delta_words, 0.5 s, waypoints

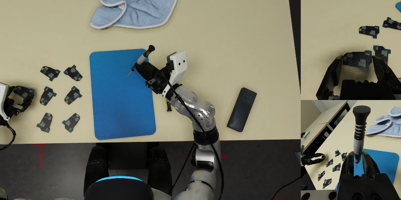R 35 689 226, -68 28 67, 71 48 52, 14. L -327 817 168, 27 63 73, 94 -1 -33, 58. Camera 855, 9 98 18, 100 -9 0

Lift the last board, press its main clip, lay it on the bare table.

R right 0 ccw 1 close 14 L left 16 down 24 near 9 tipnear 2 ccw 1 tipleft 1 close 15
